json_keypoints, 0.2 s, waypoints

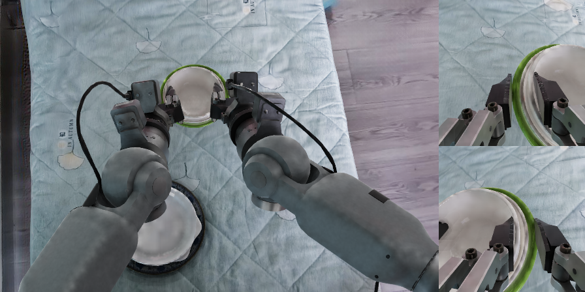R 679 -33 105, 74 16 -65, 0 -97 -24, 22. L 681 71 105, 74 -16 -65, 0 -97 24, 21. Camera 153 34 1208, 35 -4 -94, -12 -99 0
{"right": {"points": [589.4, -52.0, 182.6, 678.7, -12.6, 109.7, 678.5, -53.3, 99.6]}, "left": {"points": [592.0, 89.9, 183.4, 680.8, 50.8, 109.9, 681.0, 90.2, 100.3]}}

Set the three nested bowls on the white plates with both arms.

{"right": {"points": [546.8, -37.8, 187.9, 632.6, 0.1, 112.4, 634.5, -19.2, 107.5]}, "left": {"points": [532.7, 101.8, 188.6, 623.9, 80.7, 112.9, 622.2, 100.0, 108.0]}}
